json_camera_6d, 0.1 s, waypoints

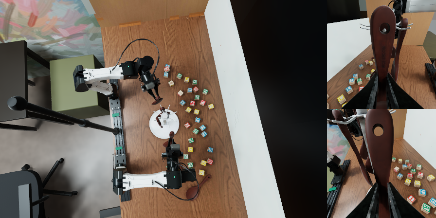R 38 158 904, -5 -90 42, 100 -3 6, 14. L -32 -54 932, 44 89 -6, -90 44 -6, 14. Camera 1261, 0 -18 -98
{"right": {"position": [0.038, 0.158, 0.904], "rotation": [0.046, -0.426, -0.903, 0.998, -0.027, 0.064], "gripper": 0.014}, "left": {"position": [-0.032, -0.054, 0.932], "rotation": [0.028, -0.084, -0.996, -0.896, 0.439, -0.062], "gripper": 0.014}}

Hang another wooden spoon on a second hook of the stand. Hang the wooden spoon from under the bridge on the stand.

{"right": {"position": [0.039, 0.153, 0.895], "rotation": [0.005, -0.368, -0.930, 0.998, -0.050, 0.025], "gripper": 0.000}, "left": {"position": [-0.032, -0.054, 0.932], "rotation": [0.020, -0.075, -0.997, -0.894, 0.445, -0.051], "gripper": 0.000}}
